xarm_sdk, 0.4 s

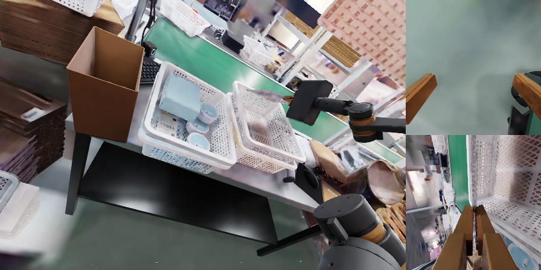R 494 -812 307, 67 -54 -51, -40 31 -86, 2. L 269 410 -401, 21 -1 -98, 0 -100 1, 72. Base. Head -49 54. Camera 330 -29 509, 33 -73 -60, -58 -66 48
right.set_servo_cartesian([493.9, -811.7, 307.0, -120.4, -0.7, -128.8])
right.set_gripper_position(22)
left.set_servo_cartesian([269.4, 410.4, -400.8, 179.6, -12.2, 0.1])
left.set_gripper_position(850)
base.move(0.0, 0.0, 0.0)
head.move(-48.6, 54.4)

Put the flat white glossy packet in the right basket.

right.set_servo_cartesian([480.4, -888.4, 256.5, -123.1, -0.7, -127.3])
right.set_gripper_position(0)
left.set_servo_cartesian([269.5, 410.3, -400.8, 179.6, -12.2, 0.1])
base.move(0.0, 0.0, -0.3)
